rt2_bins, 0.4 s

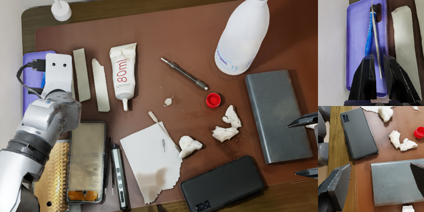R 170 -240 113, 12 69 -71, 99 -14 3, 79. L 413 202 29, 61 27 -74, -9 -91 -40, 13. Camera 105 29 712, 31 -7 -95, -21 -98 0

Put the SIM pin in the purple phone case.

0 128 128 128 128 128 128 0 125 115 168 130 128 127 168
